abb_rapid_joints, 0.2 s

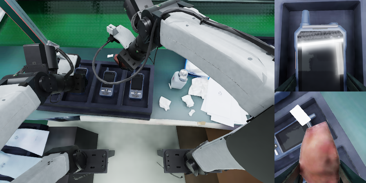R joints 30 100 85 -52 -18 -20, 331 36 156, 18 45 -87, 82 -56 -12, 42. L joints 7 70 40 -31 5 10, 291 229 85, 51 -3 -86, -8 -100 -1, 54. Camera 47 -3 546, 40 -1 -92, 0 -100 1
T_ROB_R: MoveAbsJ [29.6,99.6,84.8,-51.6,-17.7,-20.4], vmax, fine, tool0;
T_ROB_R: g_MoveTo 42.2;
T_ROB_L: MoveAbsJ [6.5,69.6,40.2,-30.6,5.4,10.4], vmax, fine, tool0;
T_ROB_L: g_MoveTo 54.2;

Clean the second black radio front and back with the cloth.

T_ROB_R: g_MoveTo 0.0;
T_ROB_L: MoveAbsJ [7.0,70.9,37.2,-28.9,5.9,10.7], vmax, fine, tool0;
T_ROB_L: g_MoveTo 13.4;
